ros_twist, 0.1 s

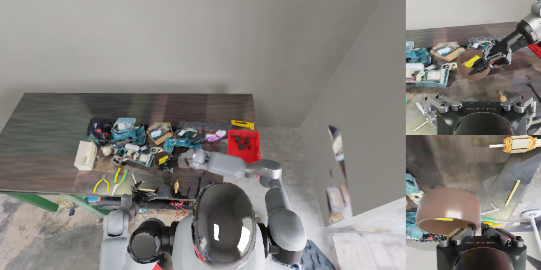R 418 318 132, 5 79 -61, -100 8 1, 11. L 304 337 186, 79 -24 -57, -27 -96 2, 102. Camera -91 34 1313, 53 2 -85, 2 -100 -1

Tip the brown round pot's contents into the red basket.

right_twist: {linear: {x: -0.019, y: 0.008, z: -0.016}, angular: {x: 0.00, y: 0.05, z: 0.00}}
right_gripper: {position: 0.000}
left_twist: {linear: {x: 0.000, y: 0.000, z: 0.000}, angular: {x: 0.00, y: 0.00, z: 0.00}}
left_gripper: {position: 0.102}
